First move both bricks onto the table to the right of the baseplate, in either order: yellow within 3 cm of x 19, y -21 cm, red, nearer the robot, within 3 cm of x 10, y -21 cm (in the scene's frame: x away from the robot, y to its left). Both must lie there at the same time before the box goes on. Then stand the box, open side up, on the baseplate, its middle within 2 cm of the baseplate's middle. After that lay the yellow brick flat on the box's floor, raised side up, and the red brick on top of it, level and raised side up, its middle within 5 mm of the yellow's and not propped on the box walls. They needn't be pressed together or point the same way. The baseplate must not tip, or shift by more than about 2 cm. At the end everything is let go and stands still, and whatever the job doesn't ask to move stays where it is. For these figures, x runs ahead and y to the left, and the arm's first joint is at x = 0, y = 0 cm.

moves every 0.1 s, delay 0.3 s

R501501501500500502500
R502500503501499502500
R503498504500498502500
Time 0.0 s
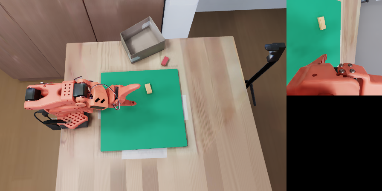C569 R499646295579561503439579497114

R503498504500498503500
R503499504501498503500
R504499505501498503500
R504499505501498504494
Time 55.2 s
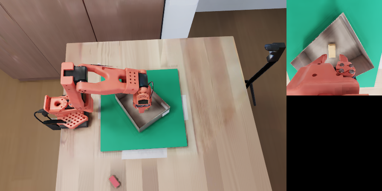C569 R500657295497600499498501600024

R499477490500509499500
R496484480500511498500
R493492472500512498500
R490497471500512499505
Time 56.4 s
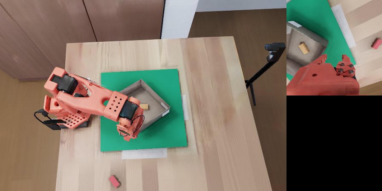C569 R493646271501600500543500590030

R487509470500512500505
R487509469499512499500
R486510468500512500500
R492505480499507499500
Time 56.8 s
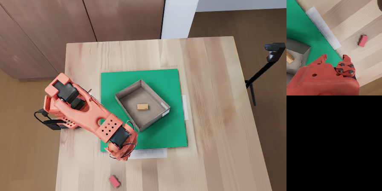C569 R488650260499600501558499582034

R492507481499506499500
R488513476499509500500
R488520479499508500500
R493522487499503499500
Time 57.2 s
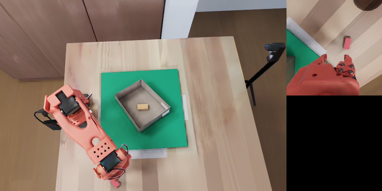C569 R484653251499600502567499574034

R495515494
R496514498
R498516498
R497511500
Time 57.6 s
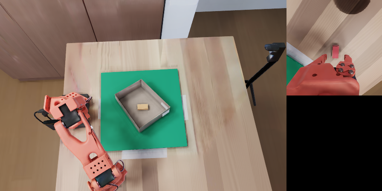C569 R481661244501600500573500568034

R498505500
R498503499
R498502500501500500466
R498501500500501500466
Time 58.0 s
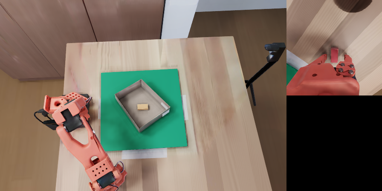C569 R481665243501600500573500569034

R498502500501500500477
R499501500501500500486
R499501500501500500486
R499501500500500500486
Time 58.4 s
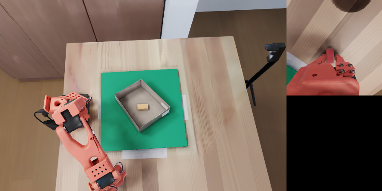C569 R481666243501600500573500568014

R499495500
R499488500
R500484500
R501483499
R502488497
R501494497
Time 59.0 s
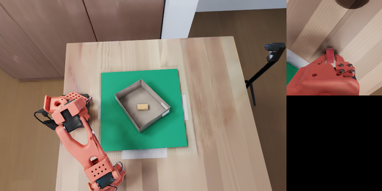C569 R480664244499600503573499568014

R501496499
R501496499
R501496498
R501496498
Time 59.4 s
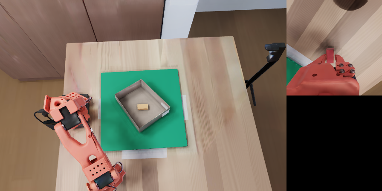C569 R480662244499600502573499568014

R500498499
R500498500
hold
hold
hold
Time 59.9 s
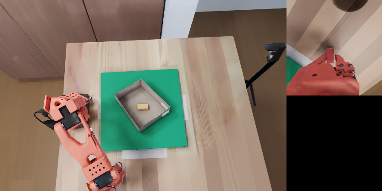C569 R480661244500600501573499568014

R509490510501493500490
R519480519500487500490
R524477525500483500490
R522477528500482500490
R521479528499483500490
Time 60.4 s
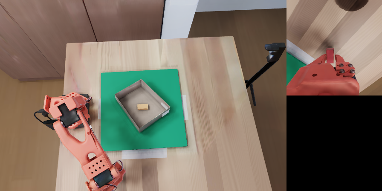C569 R483657247500600501568499574014

R519483527500485500490
R512490517500491500490
R512491518499491499490
R514489526499488499490
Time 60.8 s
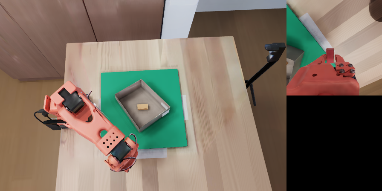C569 R491649258498600502549499587014

R510493518500492500490
R508496517500493500490
R510495526500489500490
R510496532500486500490
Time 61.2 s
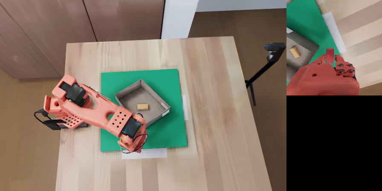C569 R496645267499600501533499594014

R508498532500487500490
R506499532500487500490
R504499532500487501490
R501502530500488501490
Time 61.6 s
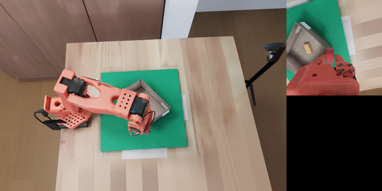C569 R500643278500600500515500599014

R499505526500491500490
R499505518500495500490
R500509510
R500513507
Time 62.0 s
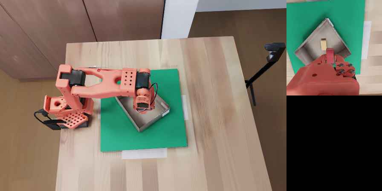C569 R501643291498600500497500600014

R499512506
R499507504
R500507501
R501508501
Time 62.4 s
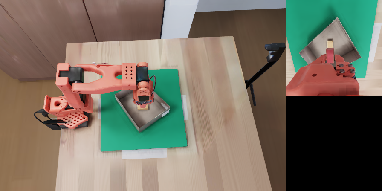C569 R501647294498600499495500600014

R500508501
R499509501
R499509501
R500507501
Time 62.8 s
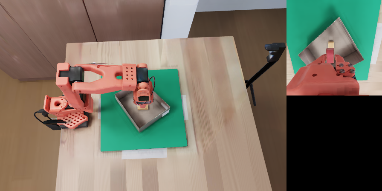C569 R501649294499600500495500600014

R500504501
R500502501
R500503501
R499503501
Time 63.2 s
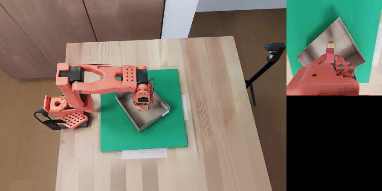C569 R501651294500600500495500600014

R500502501
hold
hold
hold
hold
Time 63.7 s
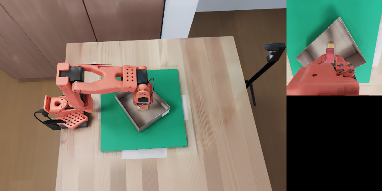C569 R501652295500600500496500600014

R500507500
R499512501
R497512500
R498509500
R498509500
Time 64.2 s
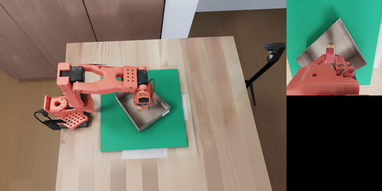C569 R501654295501600500496500600014

R498508500
R498508500
R498507500
R499505500
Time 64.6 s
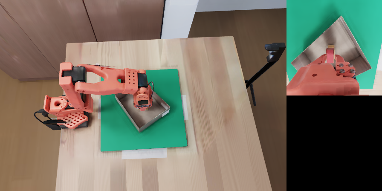C569 R501657295501600500496500600014

R499503500
R499502500
hold
hold
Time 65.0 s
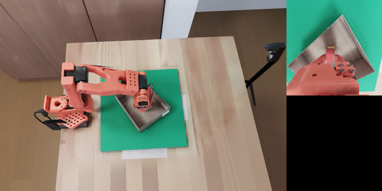C569 R501660295501600499496501600014

hold
R499501500500499501514
R499500499500500500511
R499500500500500500509
hold
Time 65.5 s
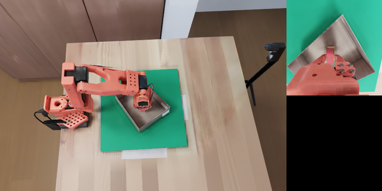C569 R501660295500600499496501600015

hold
hold
hold
R500492501
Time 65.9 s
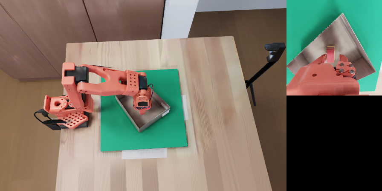C569 R500660295499600499496501600024

R500484502
R501479502
R502477501
R501478501
R500478501
R495477500500500499507
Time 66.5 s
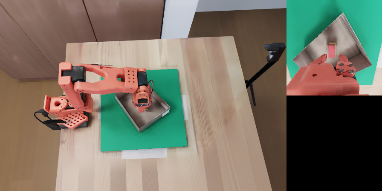C569 R500654295498600499495501600024

R491477500500500499507
R488481500500500499518
R486485499500500498515
R491492499500500499509
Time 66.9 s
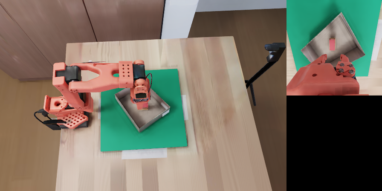C569 R497645295497600499495500600030

R496498500
R498500500
hold
hold
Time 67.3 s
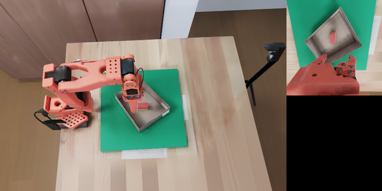C569 R495641295501600500495500600044

hold
hold
hold
hold
hold
